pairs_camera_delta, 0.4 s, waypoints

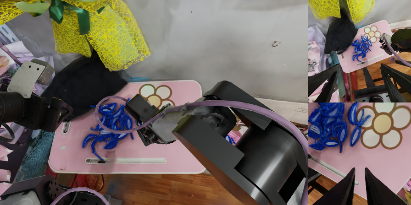R -6 97 700, -10 19 98, 86 -48 18, 21. L -240 6 475, 27 -3 96, 92 29 -26, 89. Camera 1030, -10 -44 -89

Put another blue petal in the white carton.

R: position x=-78 y=+22 z=+38 rotation rx=-2.9 ry=+5.8 rz=+1.4 grip=-1 | L: position x=+0 y=+0 z=+0 grip=+1
